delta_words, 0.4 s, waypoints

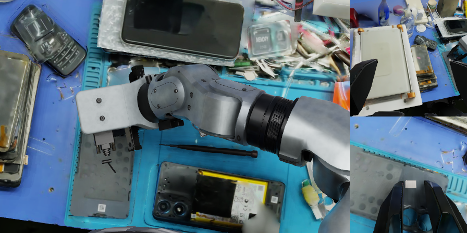R -84 847 76, -63 76 -11, -18 0 98, 21. L -293 588 11, 29 58 76, 94 -2 -34, 82. Camera 860, 1 100 9, 100 -1 0

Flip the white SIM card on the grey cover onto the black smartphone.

R right 2 down 2 near 2 tipnear 1 close 12 L open 1
